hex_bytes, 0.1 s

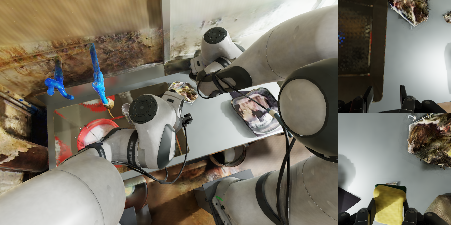R 212 761 466, 20 97 11, -78 9 62, 41. L 42 697 219, 29 94 18, 89 -33 32, 43. Camera 1135, 0 93 37, 100 0 0

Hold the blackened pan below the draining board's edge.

6FF7BC8837DC7CA769FD57BC91E8EB7AA7E87C59DD
